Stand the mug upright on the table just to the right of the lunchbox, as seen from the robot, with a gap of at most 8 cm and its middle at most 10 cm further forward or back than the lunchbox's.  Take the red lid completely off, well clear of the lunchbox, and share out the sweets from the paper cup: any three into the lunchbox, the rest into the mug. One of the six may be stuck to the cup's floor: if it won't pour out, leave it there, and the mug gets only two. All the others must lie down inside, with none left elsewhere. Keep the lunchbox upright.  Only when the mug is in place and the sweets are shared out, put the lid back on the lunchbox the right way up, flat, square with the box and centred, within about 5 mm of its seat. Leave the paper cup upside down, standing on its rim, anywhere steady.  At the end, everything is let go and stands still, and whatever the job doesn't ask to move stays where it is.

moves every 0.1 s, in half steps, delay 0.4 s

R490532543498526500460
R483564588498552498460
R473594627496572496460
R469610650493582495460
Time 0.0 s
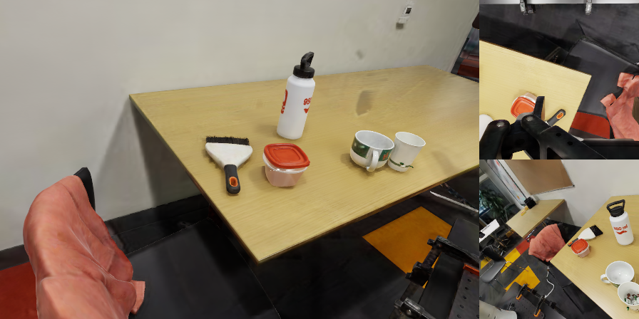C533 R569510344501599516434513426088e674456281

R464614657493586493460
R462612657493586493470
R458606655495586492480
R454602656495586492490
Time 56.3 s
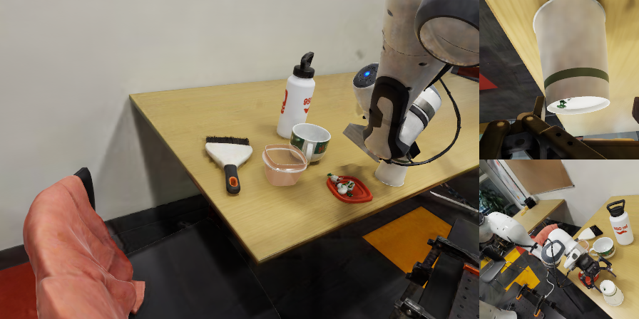C533 R633607458562570534457494590086e572492349

R421536440464470540485
R424532444466470540495
R424530448468470540500
R443516458477478531500
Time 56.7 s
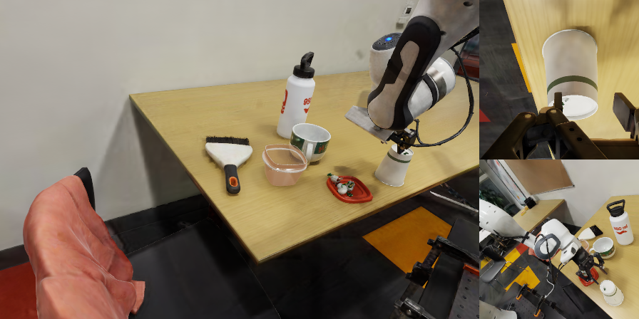C533 R624606453544586525450501587050e587473353

R448514461479480528500
R450516461479480526500
R448520459478480524500
R460516466484484518500
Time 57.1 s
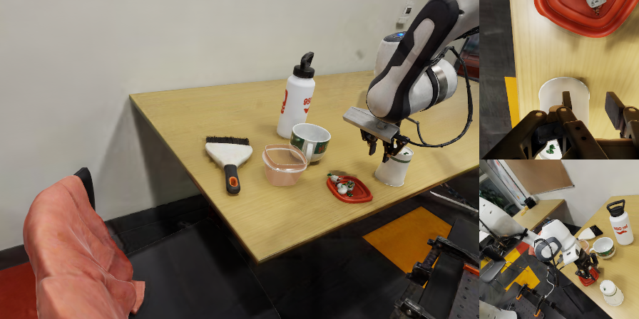C533 R614612447526595516439503579040e600466359

R466514467484486516500
R466512467483488514500
R468512465483488514500
R470512465483490514500
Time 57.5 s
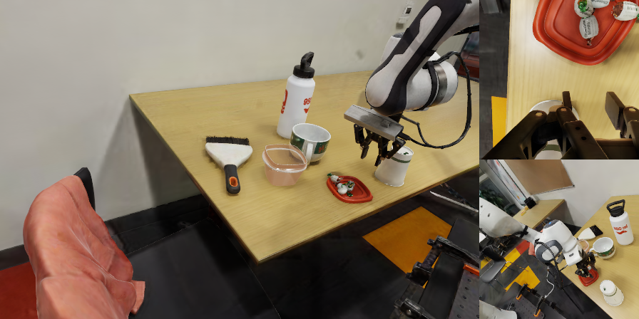C533 R608614445514598511432501573040e608465363

R470512465483490512500
R472512465483490512500
R470512465483490512500
R477510468485492510500
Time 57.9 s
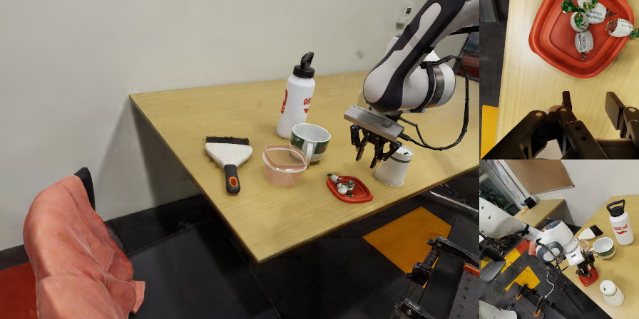C533 R605616444507599508428500570040e611465365

R481508470487494507500
R485508471488494505500
R485508471488496505500
R485508471490496505500
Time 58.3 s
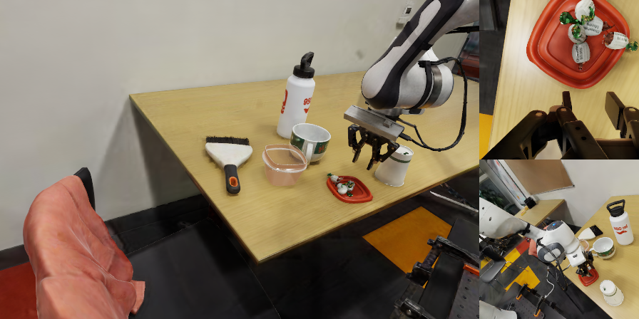C533 R602617443503600505426499567040e614465366

R487508471490496503500
R487506471490496503500
R487506471490496503500
R487506471490496503500
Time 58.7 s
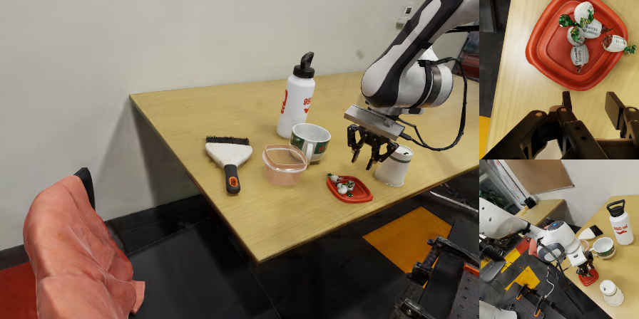C533 R602617443502600504425499567040e614465366

R487506471490496503500
R487506471490496503500
R489506475492496503500
R492502483494498503500
R497500490
R499500492
R499500494
